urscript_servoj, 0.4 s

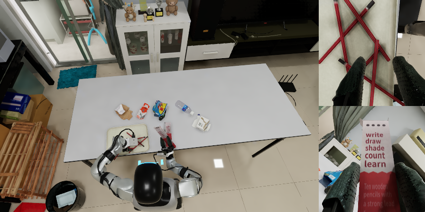R joints -15 -22 53 11 -25 -3 -60, 317 -58 151, 85 22 47, -17 -73 66, 42. L joints -61 73 -60 -9 -10 40 -68, 293 177 79, 16 -22 -96, -99 -8 -15, 34. Camera -101 -13 1185, 54 -2 -84, -3 -100 0
servoj([-0.2558, -0.3810, 0.9252, 0.1912, -0.4319, -0.0571, -1.0509]) # right
rq_move(111) # right
servoj([-1.0713, 1.2682, -1.0416, -0.1655, -0.1768, 0.7020, -1.1799]) # left
rq_move(140) # left

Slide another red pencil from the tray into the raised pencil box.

rq_move(255) # right
servoj([-1.1501, 1.2275, -1.2299, -0.2559, 0.0597, 0.8284, -1.2322]) # left
rq_move(138) # left
